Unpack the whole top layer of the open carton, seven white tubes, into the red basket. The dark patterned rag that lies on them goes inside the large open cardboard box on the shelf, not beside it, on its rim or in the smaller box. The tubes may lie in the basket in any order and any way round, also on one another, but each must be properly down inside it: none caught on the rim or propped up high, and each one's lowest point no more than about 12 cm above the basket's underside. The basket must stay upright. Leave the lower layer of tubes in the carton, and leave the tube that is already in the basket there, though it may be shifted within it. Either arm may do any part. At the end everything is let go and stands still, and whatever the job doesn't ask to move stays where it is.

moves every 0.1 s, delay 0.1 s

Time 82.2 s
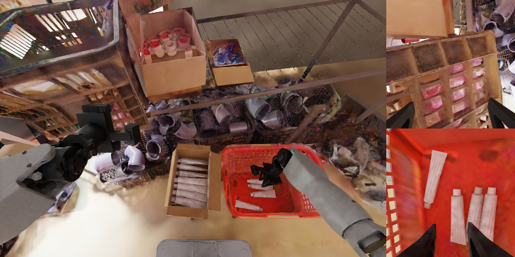C559 R584728315473594478500523597033e617635229 L444610327508557582504582443078e360583209 E500558

R502437502507500502500
R496439500506500502500
R491439500506500502500
R481440500506500503500e524484492
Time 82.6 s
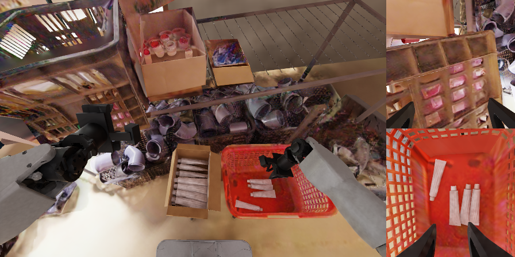C559 R583703317470594487501514599033e628630222 L444610327508557582504582443078e360583209 E500558

R473443498506501503500e520486495
R464451497506501502500
R454458495505501502500
R443469493503501503500
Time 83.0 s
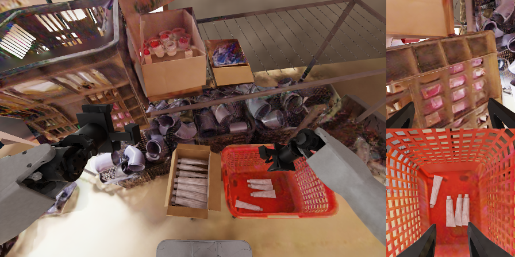C559 R571681317467594496504506600033e632627221 L444610327508557582504582443078e360583209 E500558

R435477491503501504500
R432484491503501504500
R433488493502501503500e473516511
R432490494502502503500e469517513
